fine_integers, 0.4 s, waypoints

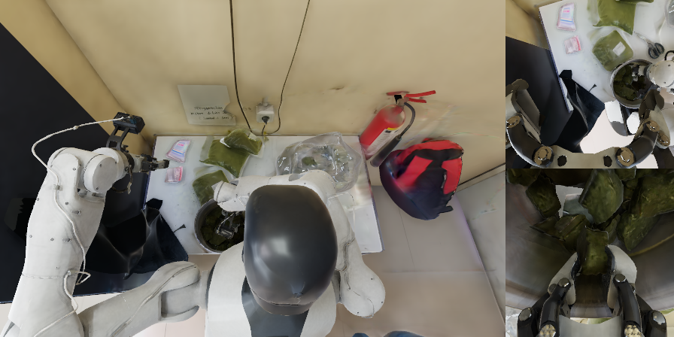R 298 124 88, 0 4 -100, 34 94 4, 28. L 354 349 508, 53 -13 -84, -25 -97 0, 120. Camera 15 55 1183, 41 -2 -91, -2 -100 2
29820,12423,8845,-5426,-30847,-647,2761,35433,34885,50832,29287,-3697,8619,12020

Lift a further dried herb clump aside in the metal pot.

29082,16001,10224,-4663,-30709,-1794,2230,35433,34884,50832,29287,-3697,8619,12020
